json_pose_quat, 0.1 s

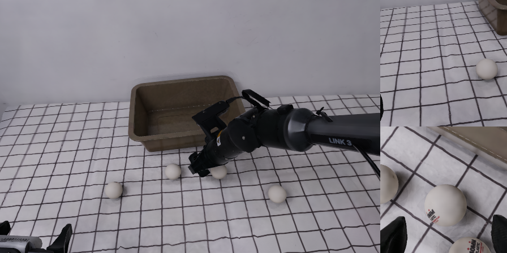R 370 -2 55, 35 31 -88, 63 -78 -2, 64. L 173 292 135, 92 0 -40, -3 -100 -7, 100. Camera 10 16 551, 69 3 -73, 0 -100 -4
{"right": {"position": [0.370, -0.002, 0.055], "rotation": [0.090, -0.916, -0.319, -0.224], "gripper": 0.064}, "left": {"position": [0.173, 0.292, 0.135], "rotation": [0.020, -0.837, 0.034, -0.546], "gripper": 0.100}}

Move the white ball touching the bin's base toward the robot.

{"right": {"position": [0.375, 0.005, 0.042], "rotation": [0.088, -0.916, -0.321, -0.224]}}
